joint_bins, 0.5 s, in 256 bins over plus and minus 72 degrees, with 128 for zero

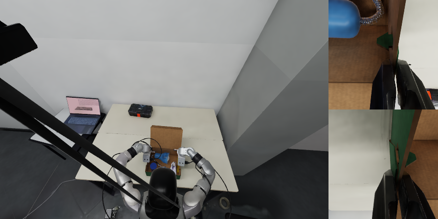R joints -81 -52 66 11 -39 -40 65, 355 -122 89, 36 -3 -93, 5 100 -1, 5. L joints -96 56 -89 15 39 -39 -45, 369 124 94, 39 -2 -92, 5 100 0, 5. Camera -79 -15 1034, 69 4 -72, 5 -100 0

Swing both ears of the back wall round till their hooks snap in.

128 128 128 128 128 128 127 0 128 128 128 127 128 128 128 0
